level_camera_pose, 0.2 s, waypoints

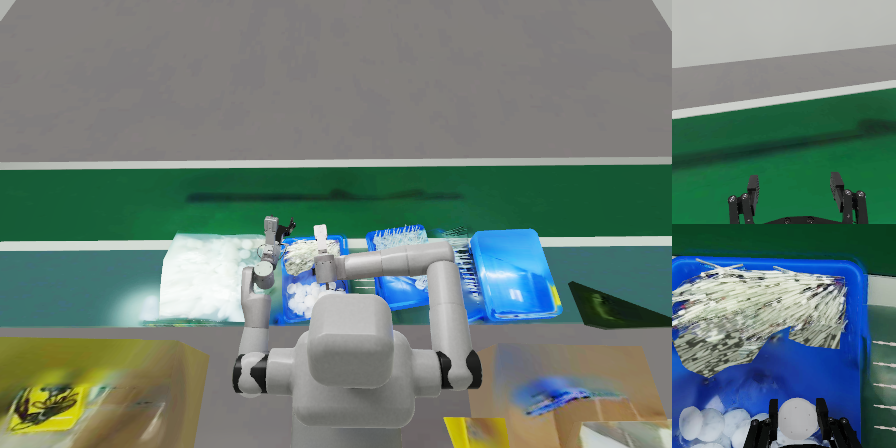R -47 1234 458, -4 94 34, 99 0 12, 36. L -211 1201 647, 11 26 96, 99 3 -13, 70. Camera 1318, 0 89 46, 100 1 0
R488808364496594534599500512036 L447800412511526596599503487070

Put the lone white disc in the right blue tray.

R497807364496594534599500512024
